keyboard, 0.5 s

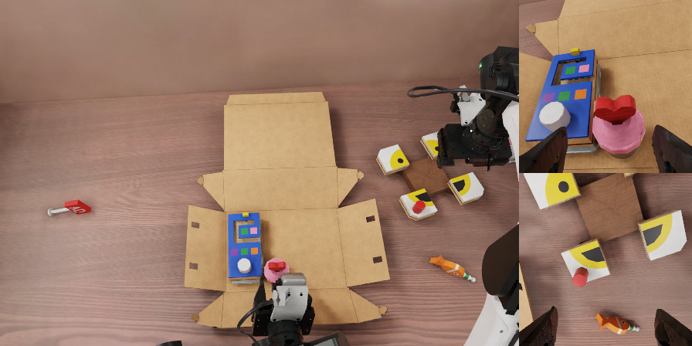R 365 704 414, 2 99 10, 100 -2 -3, 59. L 22 805 212, -10 40 91, 99 14 4, 56. Camera 898, -1 87 49, 100 1 0

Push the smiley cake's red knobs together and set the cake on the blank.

R> a19 f33 s21 k5 q29 l2 L> a95 r40 w13 k21 l2 x1
